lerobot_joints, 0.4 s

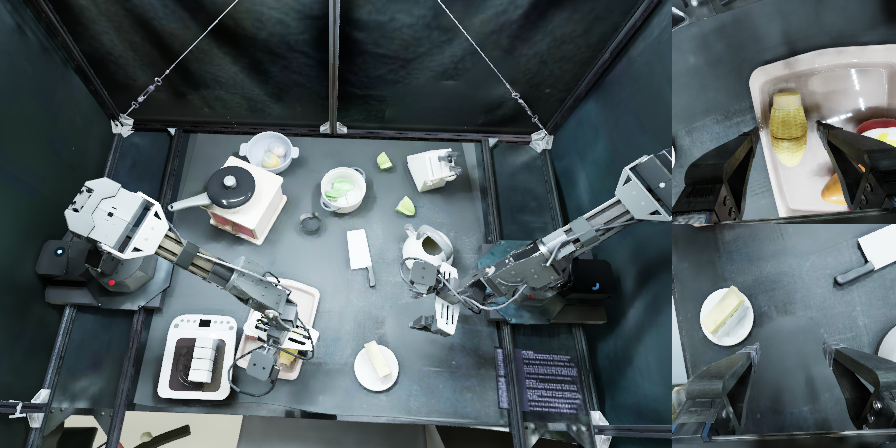R joints 26 -24 62 -34 21 69, -93 -198 91, -7 56 -82, 96 -17 -20, 62. L joints -18 21 16 -16 46 101, -170 73 26, -24 -4 -97, 31 95 -12, 58. Camera -320 -19 1040, 41 0 -91, 3 -100 2
{"right_j1.pos": 25.9, "right_j2.pos": -23.6, "right_j3.pos": 62.3, "right_j4.pos": -33.8, "right_j5.pos": 20.7, "right_j6.pos": 69.3, "right_grip.pos": 100, "left_j1.pos": -18.1, "left_j2.pos": 21.4, "left_j3.pos": 16.5, "left_j4.pos": -16.5, "left_j5.pos": 46.2, "left_j6.pos": 100.8, "left_grip.pos": 94}

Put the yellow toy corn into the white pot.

{"right_j1.pos": 25.9, "right_j2.pos": -23.6, "right_j3.pos": 62.3, "right_j4.pos": -33.8, "right_j5.pos": 20.7, "right_j6.pos": 69.3, "right_grip.pos": 100, "left_j1.pos": -18.4, "left_j2.pos": 21.0, "left_j3.pos": 16.6, "left_j4.pos": -16.6, "left_j5.pos": 46.2, "left_j6.pos": 101.1, "left_grip.pos": 34}
